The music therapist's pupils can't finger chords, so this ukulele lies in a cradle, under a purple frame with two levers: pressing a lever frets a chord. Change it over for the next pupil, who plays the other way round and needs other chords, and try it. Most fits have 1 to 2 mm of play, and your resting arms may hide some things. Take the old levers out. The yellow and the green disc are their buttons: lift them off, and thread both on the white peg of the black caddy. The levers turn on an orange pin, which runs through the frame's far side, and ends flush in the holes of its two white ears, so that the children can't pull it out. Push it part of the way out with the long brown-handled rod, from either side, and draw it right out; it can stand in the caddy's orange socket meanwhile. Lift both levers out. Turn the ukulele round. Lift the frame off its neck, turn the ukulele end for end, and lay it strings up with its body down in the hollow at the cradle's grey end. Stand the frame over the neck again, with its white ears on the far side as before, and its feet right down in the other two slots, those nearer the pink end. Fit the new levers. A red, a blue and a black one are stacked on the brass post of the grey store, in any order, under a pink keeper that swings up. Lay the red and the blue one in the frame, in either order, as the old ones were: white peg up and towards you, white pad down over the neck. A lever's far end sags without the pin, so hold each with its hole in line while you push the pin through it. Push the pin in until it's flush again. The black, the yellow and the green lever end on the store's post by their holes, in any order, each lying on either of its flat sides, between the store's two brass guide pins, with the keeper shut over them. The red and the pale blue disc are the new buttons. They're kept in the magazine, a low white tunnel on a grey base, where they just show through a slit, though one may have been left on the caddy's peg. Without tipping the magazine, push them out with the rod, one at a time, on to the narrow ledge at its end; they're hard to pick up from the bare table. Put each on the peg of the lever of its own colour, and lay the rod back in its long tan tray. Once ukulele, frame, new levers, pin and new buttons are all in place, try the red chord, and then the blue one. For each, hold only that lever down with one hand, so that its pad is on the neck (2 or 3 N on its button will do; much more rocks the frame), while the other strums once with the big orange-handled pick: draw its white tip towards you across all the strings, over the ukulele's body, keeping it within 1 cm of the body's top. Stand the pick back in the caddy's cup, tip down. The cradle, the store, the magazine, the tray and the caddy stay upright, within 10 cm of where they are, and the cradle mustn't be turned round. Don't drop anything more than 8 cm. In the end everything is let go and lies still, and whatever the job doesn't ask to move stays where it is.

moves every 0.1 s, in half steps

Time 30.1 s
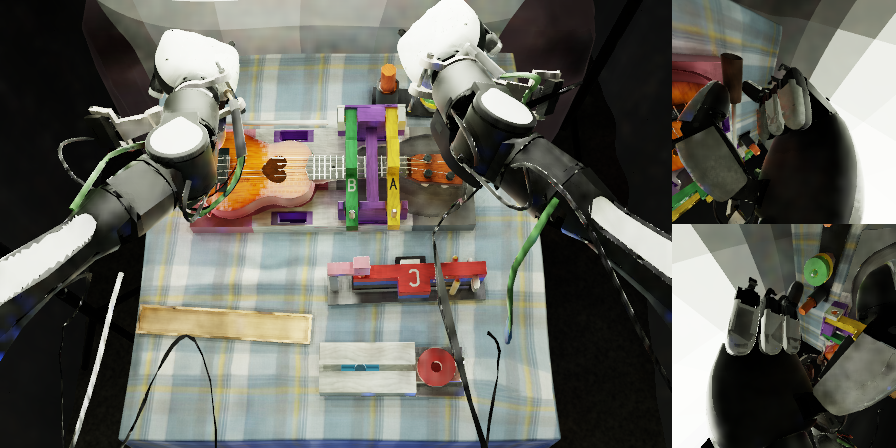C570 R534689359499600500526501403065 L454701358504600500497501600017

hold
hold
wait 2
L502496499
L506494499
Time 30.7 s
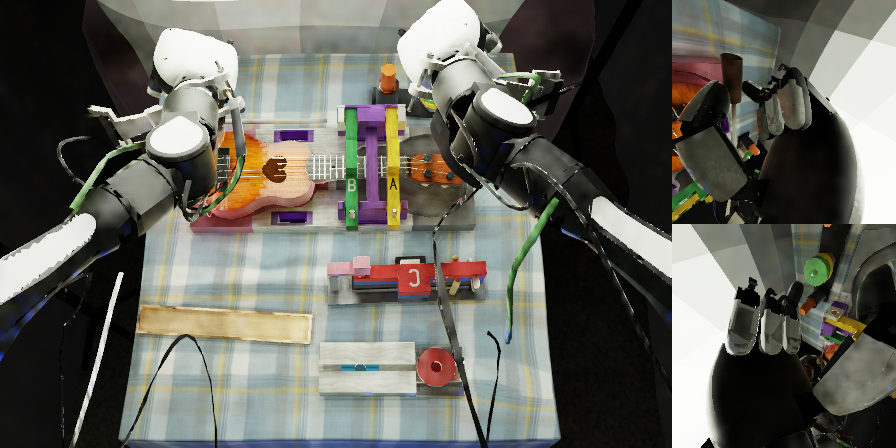C570 R534689359499600500526501403065 L454700358504600500497500600017

L508492498502498499490
L510492497
L510496497
L513498499
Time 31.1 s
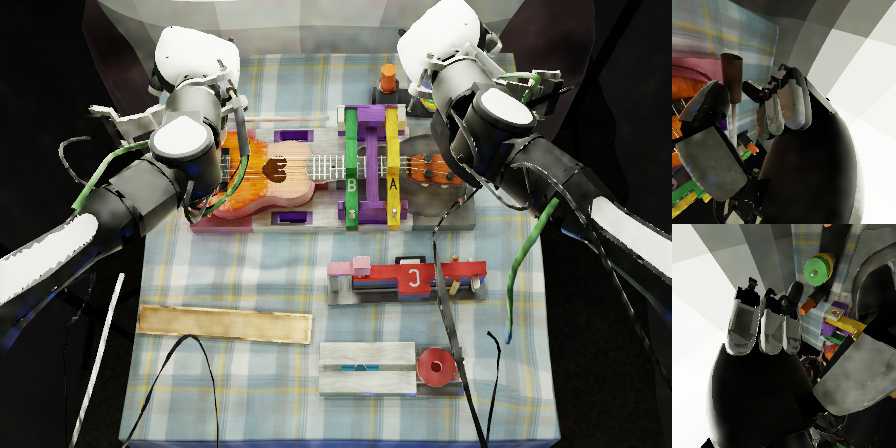C570 R534689359499600500526501403065 L454699358504600501495499600017

L513500499
L515500498
L516500500
L513500499
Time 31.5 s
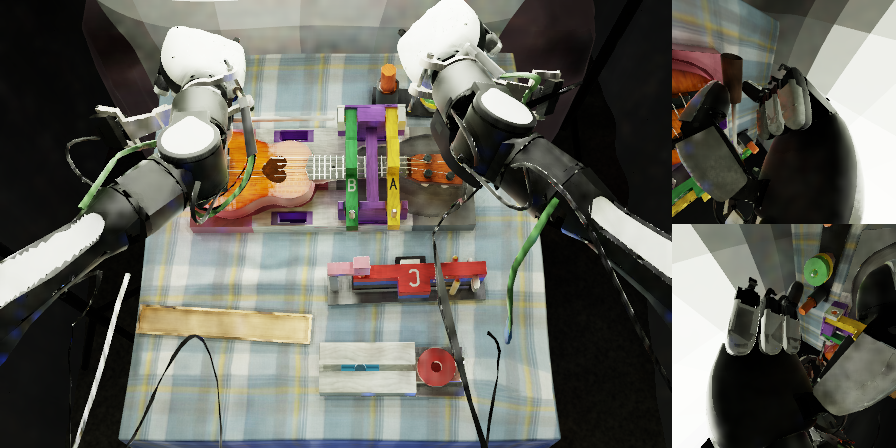C570 R534689359499600500526501403065 L456699357504600501496499600017

L514500501
L513500499
L516500500
L516500500
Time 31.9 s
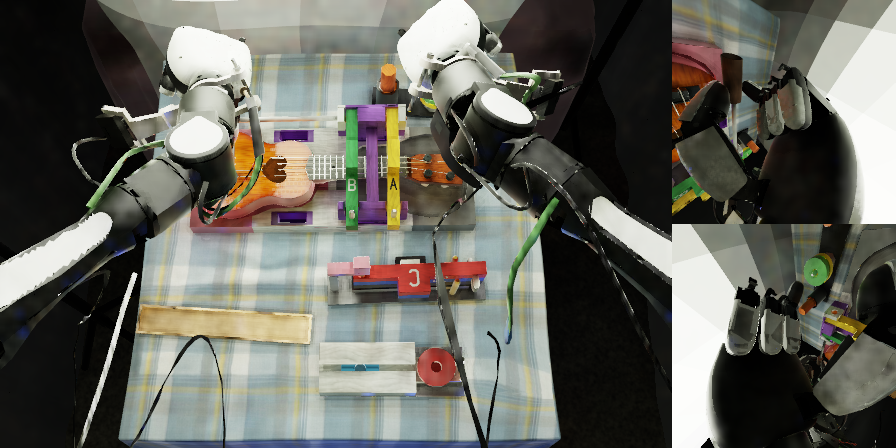C570 R534689359499600500526501403065 L458698357503600501495499600017

L513500499
L513500499
L513500499
L512500500
L512500500
L512500500
L511500498
L509500499
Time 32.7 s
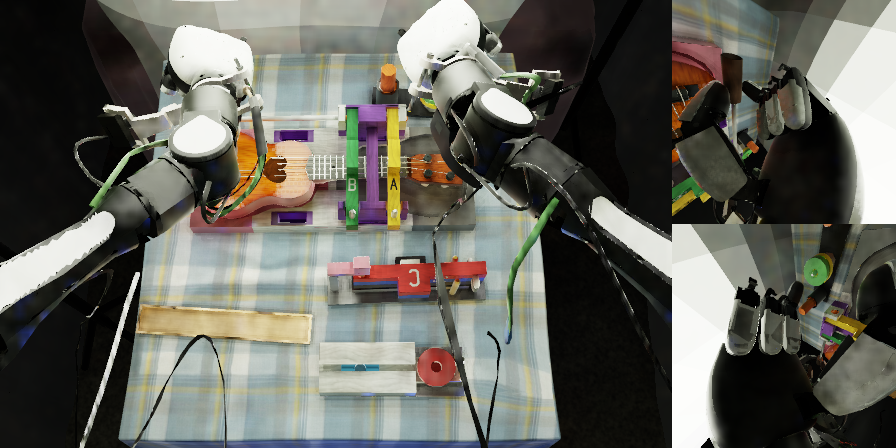C570 R534689359499600500526501403065 L458698357502600501495499600017

L507500500
L504500500
hold
hold
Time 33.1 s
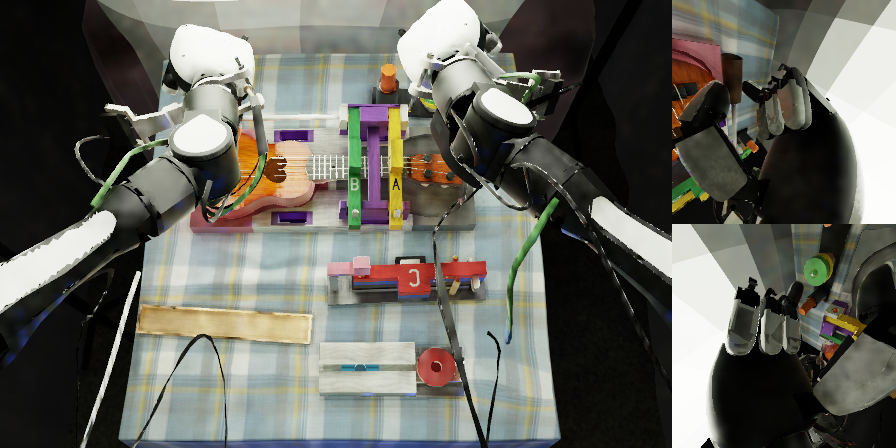C570 R534689359499600500526501403065 L458698358503600501495499600017

hold
L501504497
L501506497
L502506496
L503504498
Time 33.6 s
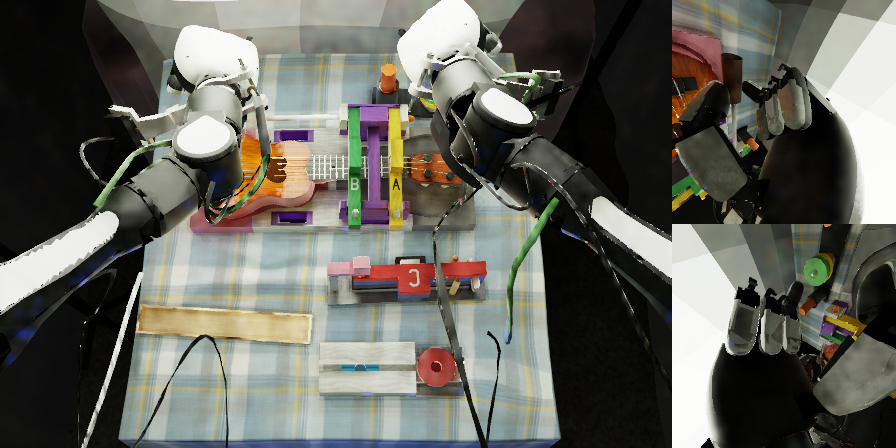C570 R534689359499600500526501403065 L460698358505600501495499600017

L505504497
L506504499
hold
L494502501
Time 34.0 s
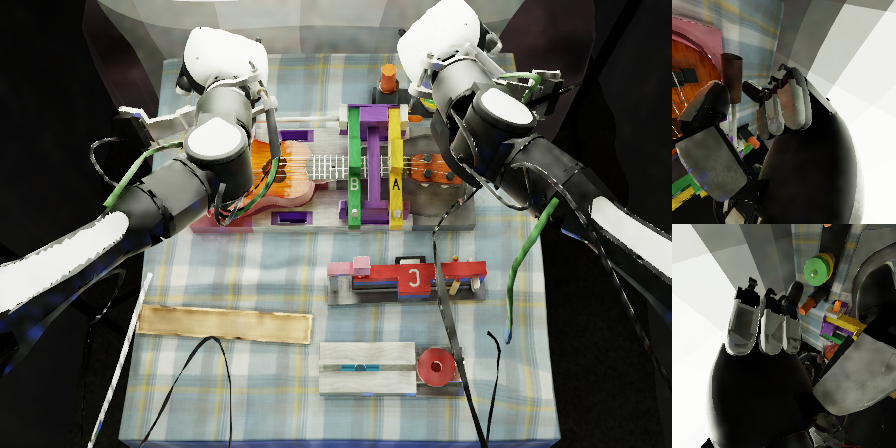C570 R534689359499600500526501403065 L463699357504600501496499600017

L488502500
L488502500
L488502500
L488502500
L490502499
L491500501
L494500501
L496500500
hold
L507498500
L517500502
L523500500
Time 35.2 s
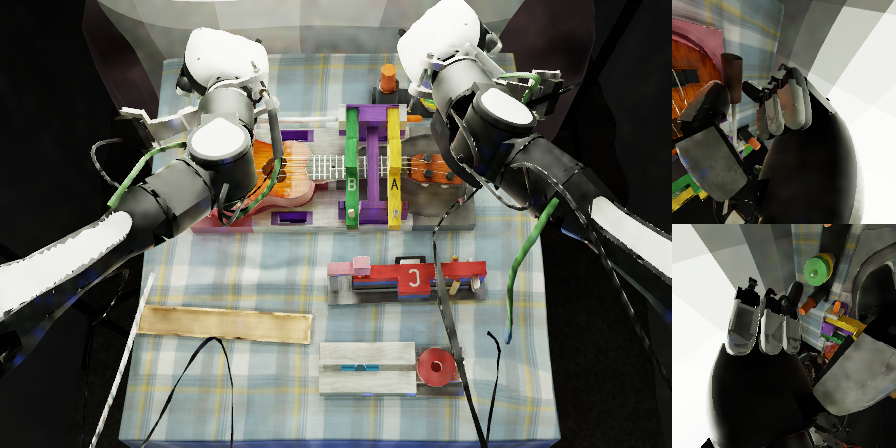C570 R534689359499600500526501403065 L463699357503600501495499600017

L531502501
L525500499
L521500500
L513500499
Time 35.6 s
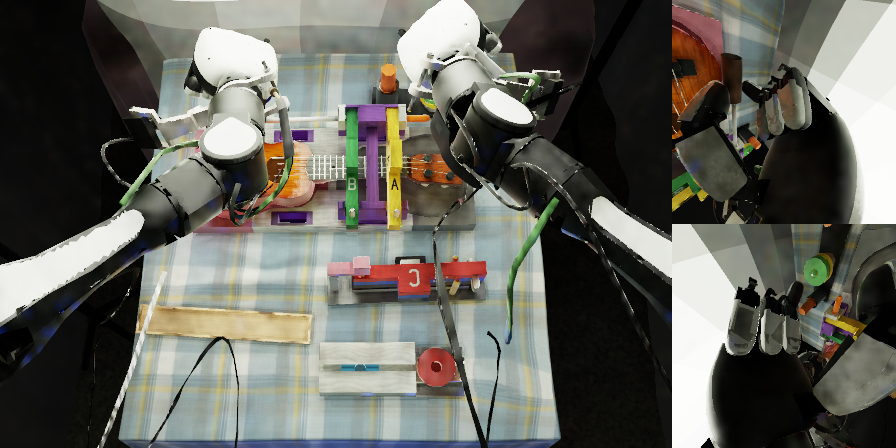C570 R534689359499600500526501403065 L465699357503600501495499600017

L511500498
L509500499
L507500500
L507500500
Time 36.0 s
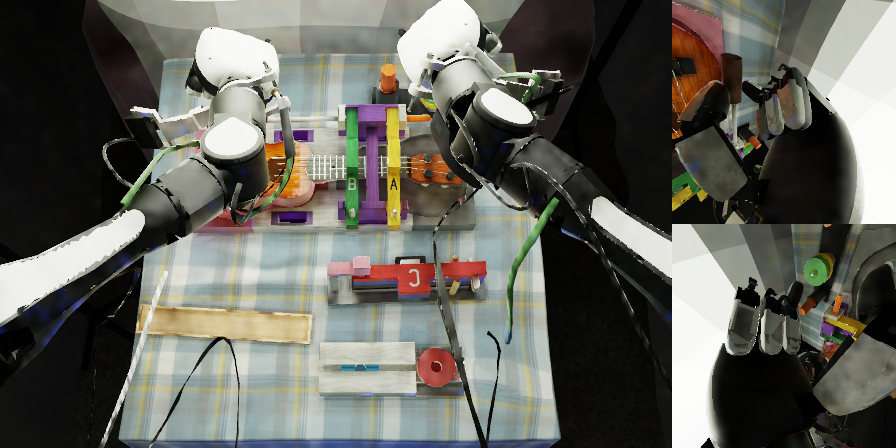C570 R534689359499600500526501403065 L465699357503600501495499600017

L504498500
hold
hold
hold
hold
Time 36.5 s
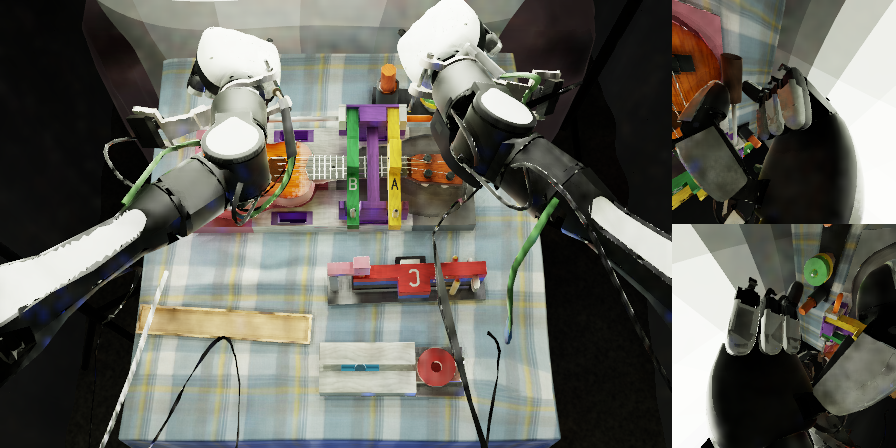C570 R534689359499600500526501403065 L466699357503600501495499600017

R496504498496508521479 L478500499
R491508496494516541479 L456500500
R495510499494520552465 L440502500
R502512499494522557474 L425500502
